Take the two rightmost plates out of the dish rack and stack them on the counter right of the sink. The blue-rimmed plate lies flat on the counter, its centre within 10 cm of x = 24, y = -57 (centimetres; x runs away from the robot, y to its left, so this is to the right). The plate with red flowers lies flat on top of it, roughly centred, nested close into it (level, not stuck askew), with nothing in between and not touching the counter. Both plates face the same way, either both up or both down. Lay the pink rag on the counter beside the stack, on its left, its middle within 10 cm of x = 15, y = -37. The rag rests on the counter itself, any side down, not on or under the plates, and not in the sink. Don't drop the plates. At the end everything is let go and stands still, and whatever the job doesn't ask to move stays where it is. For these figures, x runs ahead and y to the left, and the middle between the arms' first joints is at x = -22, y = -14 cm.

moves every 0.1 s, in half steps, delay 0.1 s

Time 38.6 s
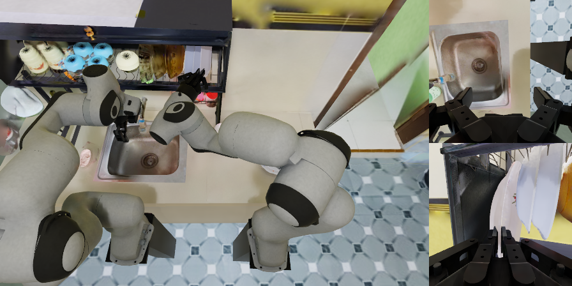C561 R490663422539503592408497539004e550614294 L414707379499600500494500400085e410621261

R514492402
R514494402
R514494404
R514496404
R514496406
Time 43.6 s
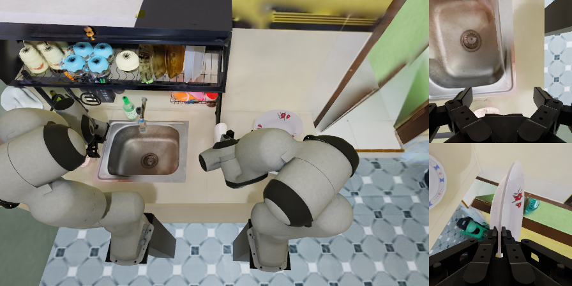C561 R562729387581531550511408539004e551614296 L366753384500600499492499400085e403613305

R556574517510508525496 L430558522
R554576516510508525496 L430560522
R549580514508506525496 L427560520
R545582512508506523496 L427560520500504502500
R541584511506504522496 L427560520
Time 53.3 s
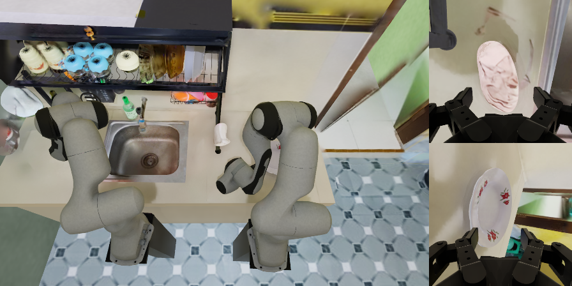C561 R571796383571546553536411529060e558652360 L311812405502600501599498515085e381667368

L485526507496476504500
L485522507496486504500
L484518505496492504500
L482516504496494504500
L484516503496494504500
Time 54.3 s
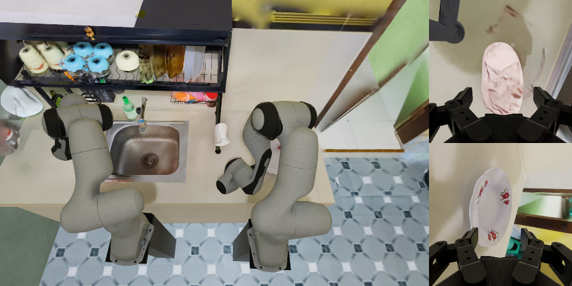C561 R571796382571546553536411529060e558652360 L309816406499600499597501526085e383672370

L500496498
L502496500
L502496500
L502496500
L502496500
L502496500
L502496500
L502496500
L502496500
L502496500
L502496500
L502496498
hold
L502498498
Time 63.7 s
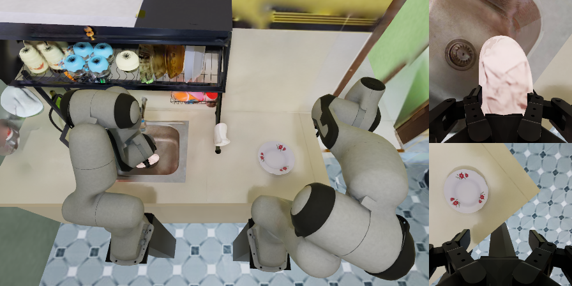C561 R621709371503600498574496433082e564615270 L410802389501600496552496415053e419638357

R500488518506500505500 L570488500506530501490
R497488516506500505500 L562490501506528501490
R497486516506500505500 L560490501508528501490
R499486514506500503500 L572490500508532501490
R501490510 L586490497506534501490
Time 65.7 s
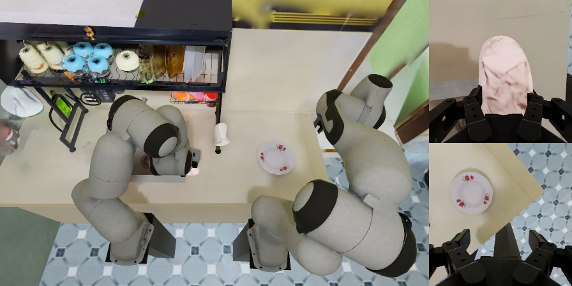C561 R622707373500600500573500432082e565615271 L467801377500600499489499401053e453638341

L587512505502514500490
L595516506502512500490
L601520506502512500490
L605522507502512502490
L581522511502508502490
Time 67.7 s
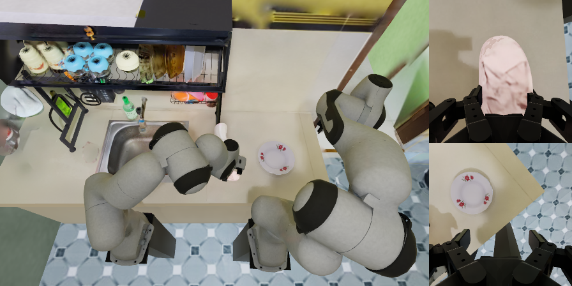C561 R622707373500600500573500432082e565615271 L522808373500600499479499402053e478654325

L583552533
L587558537
L592564540
L594570544
L575560538
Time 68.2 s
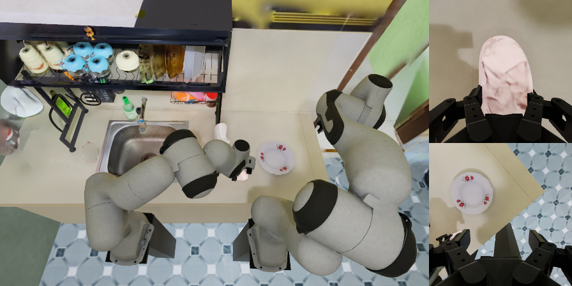C561 R622707373500600500573500432082e565615271 L537815377500600499479499402053e483666325

L567558536
L561556533
L549552528
L538548523
L526538520
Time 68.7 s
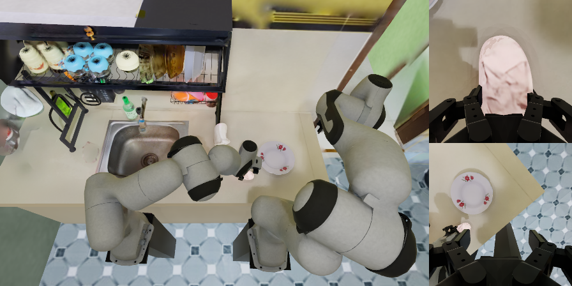C561 R622707373500600500573500432082e565615271 L545823380500600499479499402053e486676326

L519528516
L515518515502502500528
L513512515502502500528
L513510515502502500528
L511510513502500500521
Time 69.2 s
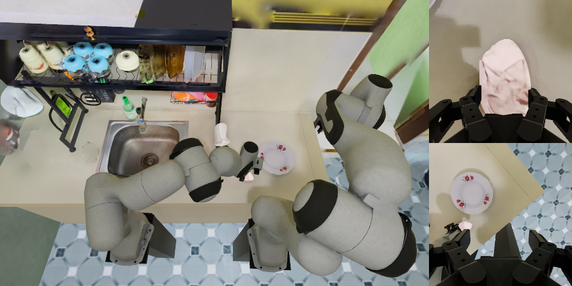C561 R622707373500600500573500432082e565615271 L546825381499600499478499402064e487680327

L509510511502500500512
L505510508
L502508504
L502504500
hold
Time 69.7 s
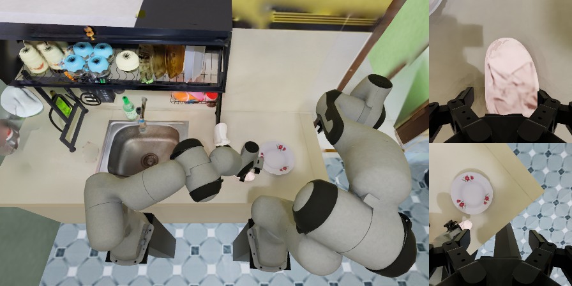C561 R622707373500600500573500432082e565615271 L547826383499600501478500402081e487682328

L504498496
L502496496
L502496496
L500498496
L498468496
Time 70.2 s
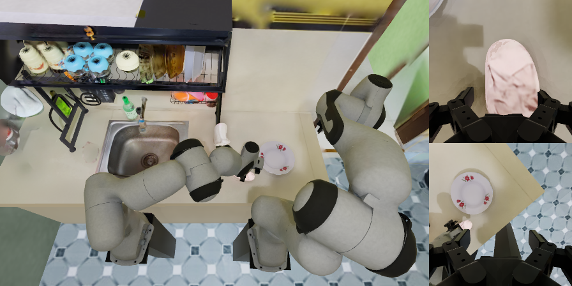C561 R622707373500600500573500432082e565615271 L547826383499600501478500402081e487682328

L496436494
L494414495
L476398482
L457394471
L445402465
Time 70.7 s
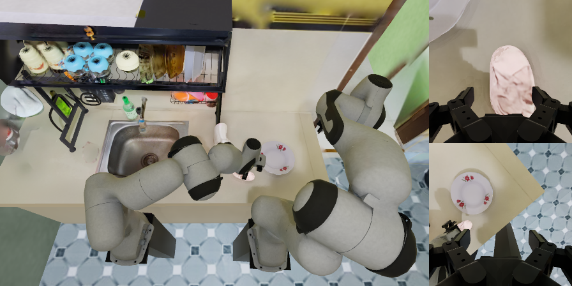C561 R622707373500600500573500432082e565615271 L549816383501600500478501402081e485674327

L447424466
L445436467
L447448468
L449454472
L456456478
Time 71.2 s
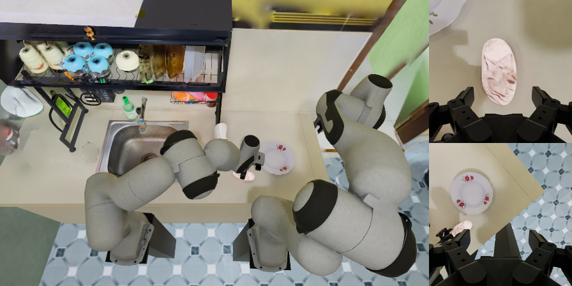C561 R622707373500600500573500432082e565615271 L544806378500600499479499402081e482662324

L460460481
L465464487
L467468489e481458486
L469470491
L471470488
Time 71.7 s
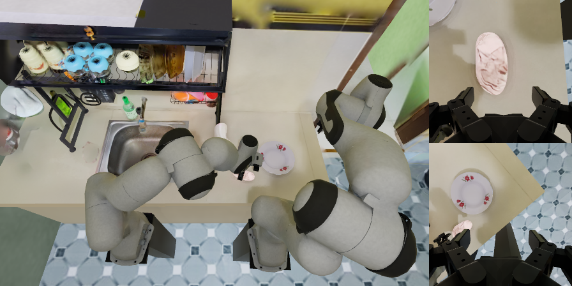C561 R622707373500600500573500432082e565615271 L541802375499600499479498402081e480657323

L473472488
L477476490
L481482492
L485486491
L485488493
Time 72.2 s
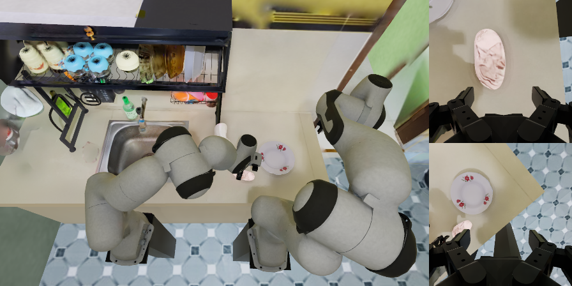C561 R622707373500600500573500432082e565615271 L539800375499600499478498402081e479654322

L487488493
L487488493
L487488493
L490490497
L494494501
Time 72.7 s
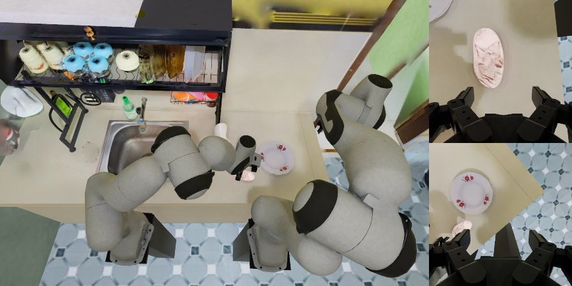C561 R622707373500600500573500432082e565615271 L538799373500600500478500403081e478653321

L496498504
L498500504
L500502504
L502504502
L504504500
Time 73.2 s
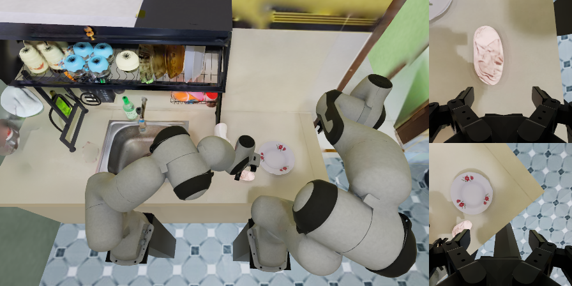C561 R622707373500600500573500432082e565615271 L537798374499600500478500402081e478652321

L504504500
L504504500
L502504502
L502504502
L502504502
L502504502
L502504502
L502504502
L502504502
L502504502
L502502502
L504502502
L504500502
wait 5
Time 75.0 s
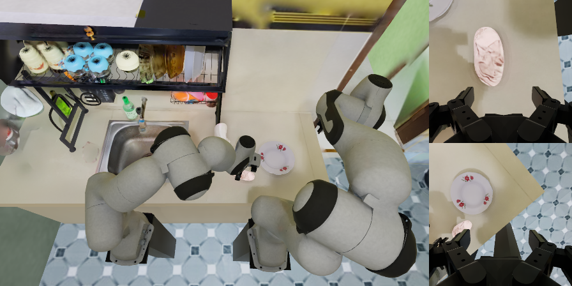C561 R622707373500600500573500432082e565615271 L537798374499600501478501402081e478652321

hold
hold
hold
hold
hold
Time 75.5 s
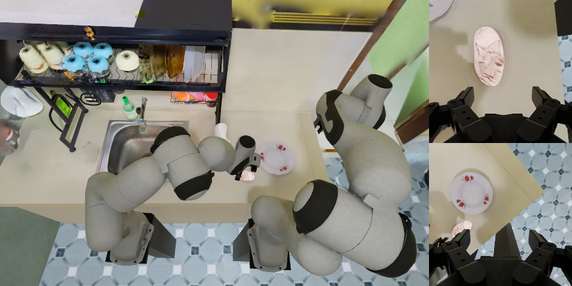C561 R622707373500600500573500432082e565615271 L537798374499600501478501402081e478652321

hold
hold
hold
hold
hold
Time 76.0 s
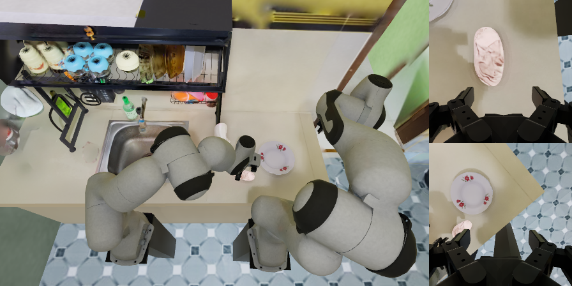C561 R622707373500600500573500432082e565615271 L537798374500600501478500402081e478652321

done
